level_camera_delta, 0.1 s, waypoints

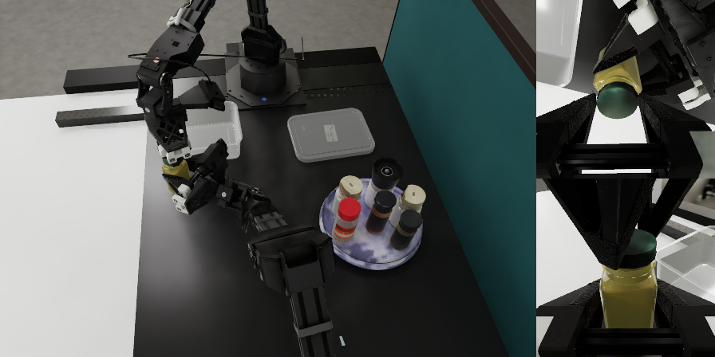R -212 751 573, -87 10 48, 48 0 88, 40. L -202 695 571, -1 100 -2, 43 -2 -90, 41. Camera 815, 0 81 59, 100 0 0

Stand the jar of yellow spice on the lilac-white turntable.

R500506500498499499460 L501510501502539499459
